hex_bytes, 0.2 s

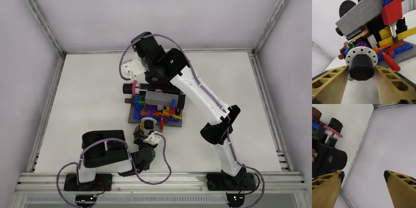R -57 617 558, -27 62 74, -39 -77 50, 82. L -55 883 386, 8 9 99, 84 52 -12, 53. Camera 966, -2 87 49, 100 2 0

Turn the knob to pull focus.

8008008008008008001E68088038028088027FE810
